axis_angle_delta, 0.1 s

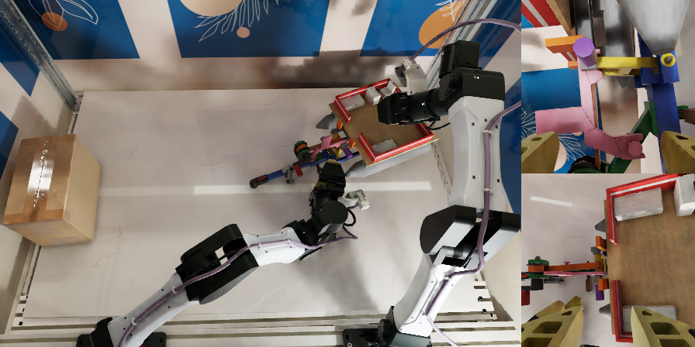R 467 -310 257, 45 40 -80, 29 -91 -29, 31. L 409 -197 96, 98 -18 -6, -5 8 -100, 65. Camera -37 -10 905, 48 -1 -88, -2 -100 0

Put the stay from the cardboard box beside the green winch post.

right position: 0.0 0.0 0.0
left position: -1.3 0.2 3.7; rotation: -0.88 -0.48 0.06 5.7; gripper: 6.5
